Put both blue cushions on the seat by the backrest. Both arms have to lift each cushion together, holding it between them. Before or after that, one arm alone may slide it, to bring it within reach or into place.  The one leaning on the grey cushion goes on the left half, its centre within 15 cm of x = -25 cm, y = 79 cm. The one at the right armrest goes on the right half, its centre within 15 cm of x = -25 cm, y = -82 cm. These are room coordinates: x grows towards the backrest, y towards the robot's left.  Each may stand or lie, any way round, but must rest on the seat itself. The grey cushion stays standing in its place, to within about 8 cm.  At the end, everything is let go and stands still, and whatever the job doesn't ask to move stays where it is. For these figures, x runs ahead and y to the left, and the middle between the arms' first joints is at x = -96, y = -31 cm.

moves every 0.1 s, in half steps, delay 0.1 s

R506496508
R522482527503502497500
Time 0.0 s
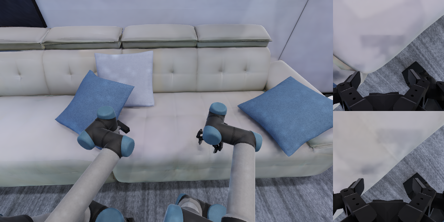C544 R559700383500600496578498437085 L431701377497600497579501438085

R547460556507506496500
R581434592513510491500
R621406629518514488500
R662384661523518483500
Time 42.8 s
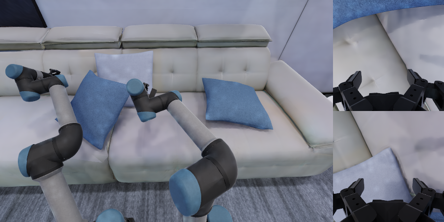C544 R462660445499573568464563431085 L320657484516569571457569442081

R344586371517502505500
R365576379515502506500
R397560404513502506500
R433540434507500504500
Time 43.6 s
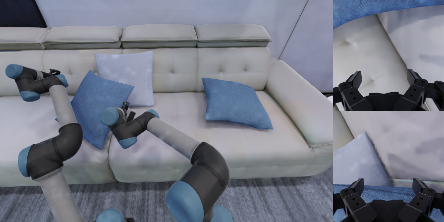C544 R438673424497567574461568438085 L320657484516569571457569442081

R496506499
R498504501
hold
hold
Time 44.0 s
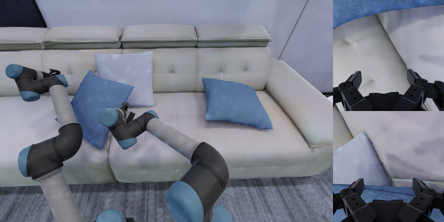C544 R437674424497567574461568438085 L320657484516569571457569442081

hold
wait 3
R501502502 L505510503499502498500
R502508507 L513520506497504495500
R504512509 L518530509496506493500
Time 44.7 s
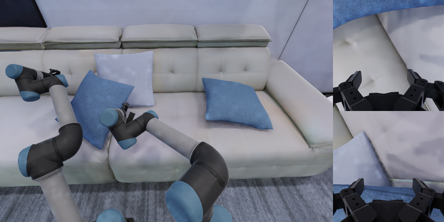C544 R437674424497567574461568438085 L320657484517569570457569442081

R503518511 L522540510494508492500
R505520514 L524546512492508490500
R505520512 L524548512492508490500
R505522514500500500493 L524550512492506490500
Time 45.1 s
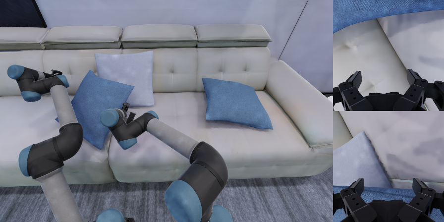C544 R437675425497566575461568438085 L323660485520570569457570442081

R505522514500500500493 L524550512492506490500
R505524514500500500493 L526550513492506490500
R505524514 L526552513492508490500
R507524514 L526552513492508490500
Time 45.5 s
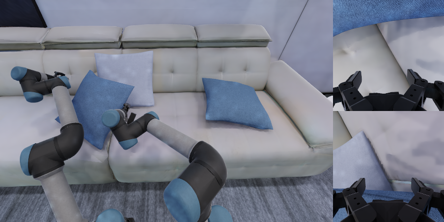C544 R438677427497566575461568438079 L326664486525570567458570442081

R507524514 L526554513490508489493
R507526514 L526554513491508487493
R505526514 L526554513491508487493
R505526514 L526552513493508488490
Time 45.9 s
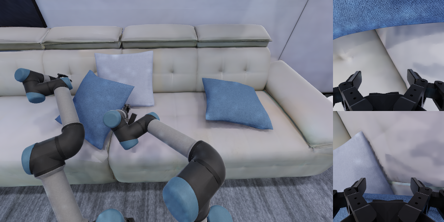C544 R438680428497566575461568438078 L329670487530571563459570441079

R505522512 L522544512494506490500
R503520513500500500495 L522542510494506490500
R501518513500500500495 L523540508494506492500
R498518514500500500495 L524538504492506492500
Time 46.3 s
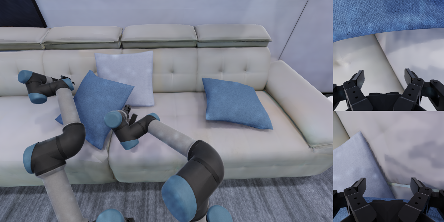C544 R438682430497566575461568438078 L332674489535571561461570441072

R496518514 L524538504492506492500
R496516514 L522536504492506492500
R497514512 L520532503494506492500
R495510511 L518526501496504493500
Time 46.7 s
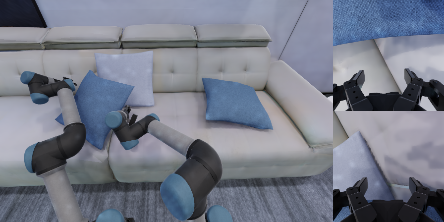C544 R438684431497566575461568438073 L334677489538572558461570440071

R491506512 L517522498496504493500
R489504511 L518518496495504495500
R489504511 L516514494495504495500
R489502511 L517510492497504495500
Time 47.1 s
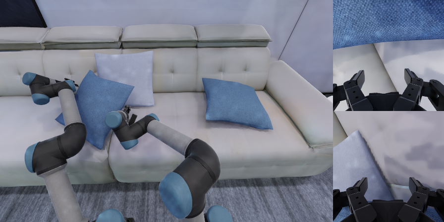C544 R437685433497566575461568438073 L336680489541572556462570439071

R489502510 L517506492
R490502508 L514504493
R490502508 L514504493499502498500
R492502506 L512502495
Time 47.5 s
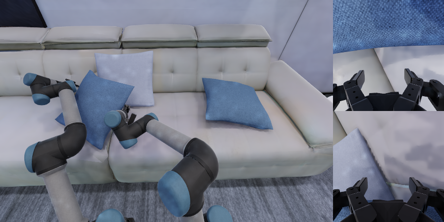C544 R436685434497566575461568438073 L338680488543572555462570439071

R493502504 L509502496499502498500
R493502504 L509502496
R493502502 L509502496
R493502504 L509502496499502498500
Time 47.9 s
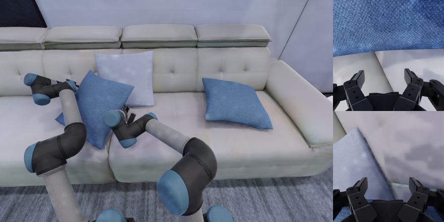C544 R435685435497566575461568438073 L339681487544572554463570439071

R493502504 L509500496
R493502504 L509500496
R493502504 L509502496499502498500
R493502502 L510502494
